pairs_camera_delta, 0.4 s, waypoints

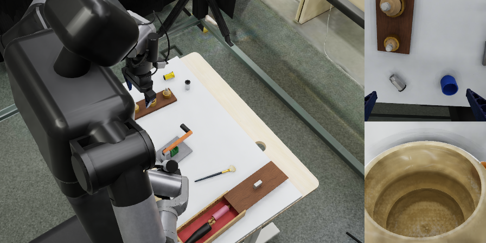R -99 200 1442, -16 15 98, -95 25 -20, 103. L -156 -89 1513, -4 59 81, 63 64 -43, 102. Camera 1369, 0 -56 -83

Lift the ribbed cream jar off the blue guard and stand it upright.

R: position x=-1 y=+0 z=+6 rotation rx=+0.1 ry=+0.2 rz=-0.3 grip=+1 | L: position x=+0 y=+0 z=+0 rotation rx=+0.0 ry=+0.1 rz=+0.0 grip=+1
